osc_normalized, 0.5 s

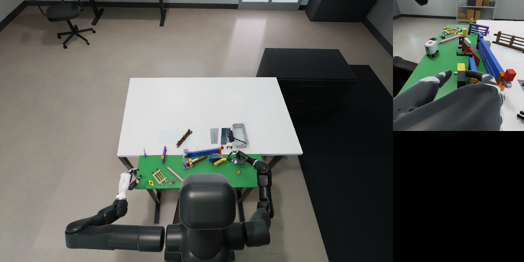R 458 -203 105, -6 95 -30, 100 6 2, 22, tips 2 92 166, 2 134 185, -10 96 122, -27 101 119, -48 106 117. L 359 342 171, 63 -70 -35, 71 32 63, 27, tips -4 101 164, -3 148 172, 7 110 114, 24 113 115, 42 111 114. Camera -88 40 1249, 56 -3 -83, -4 -100 1

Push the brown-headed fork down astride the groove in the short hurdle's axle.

[-0.003, -0.072, 0.064, -0.002, -0.003, -0.001, 0.41, 0.000, 0.000, 0.000, 0.000, 0.000, 0.000, 0.000, 0.000, 0.000, 0.000, 0.000, 0.000, 0.000, 0.000, 0.000, 0.000, 0.000, 0.000, 0.000, 0.000, 0.000, 0.33, 0.000, 0.000, 0.000, 0.000, 0.000, 0.000, 0.000, 0.000, 0.000, 0.000, 0.000, 0.000, 0.000, 0.000, 0.000]
